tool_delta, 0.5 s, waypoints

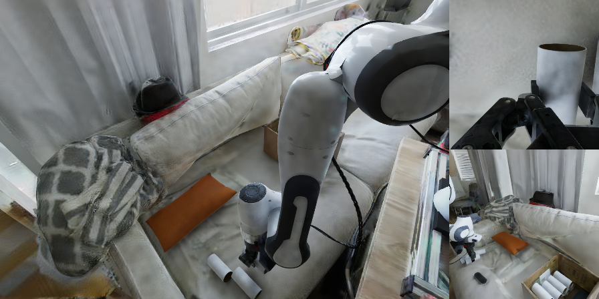R 65 808 274, 7 99 -13, -74 -4 -68, 43. Camera 1071, -4 70 71, 100 6 0

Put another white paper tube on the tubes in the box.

R462344344510504550461
